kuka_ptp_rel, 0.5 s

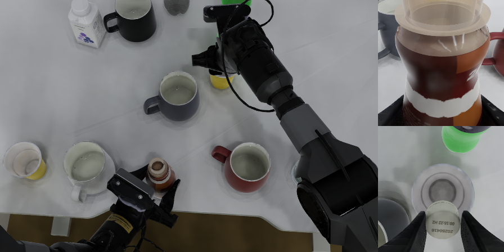R joints 33 122 -111 -10 64 25, 453 -72 124, 36 4 -93, 14 -99 1, 31. L joints -73 98 -21 -53 -53 17, 225 44 63, 79 -43 -43, -47 -88 0, 57. Camera 20 -22 891, 36 2 -93, 6 -100 0

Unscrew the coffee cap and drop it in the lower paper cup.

R: PTP_REL {A1 0.00, A2 -0.16, A3 0.27, A4 -0.01, A5 -0.14, A6 0.02}
R: GRIP(0.0)
L: PTP_REL {A1 0.31, A2 -0.20, A3 0.05, A4 0.47, A5 0.00, A6 -0.26}
L: GRIP(16.4)
